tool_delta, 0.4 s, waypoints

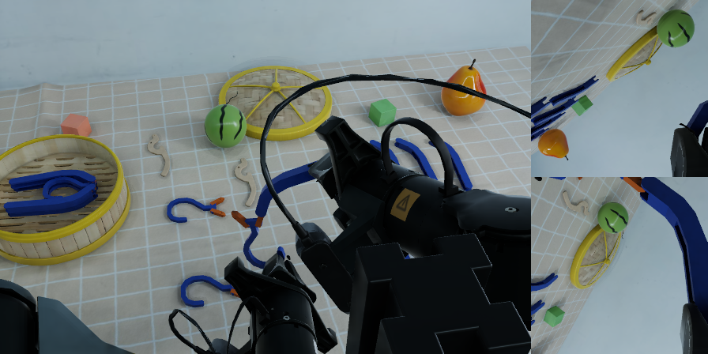R 59 362 369, -40 45 80, -53 -83 20, 11. L 14 517 366, -4 35 94, -72 -66 22, 8. Camera 647, 0 71 71, 100 0 0

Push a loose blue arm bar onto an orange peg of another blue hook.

R506493506500500499489 L500500500500500500492
